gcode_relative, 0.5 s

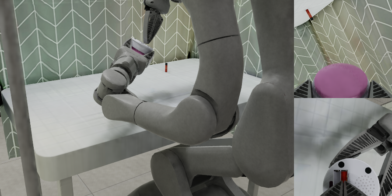R 475 18 207, -13 44 -89, -16 88 45, 0. L 467 50 182, 68 -72 12, 61 65 46, 80. Camera -476 648 427, 78 -52 -36, -55 -83 1

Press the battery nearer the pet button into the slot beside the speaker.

T1 G91 G1 X12.8 Y-8.8 Z22.6 A-0.2 B-0.1 C0.1 S34.0
T2 G91 G1 X0.0 Y0.0 Z0.0 A0.0 B0.0 C0.0 S40.2
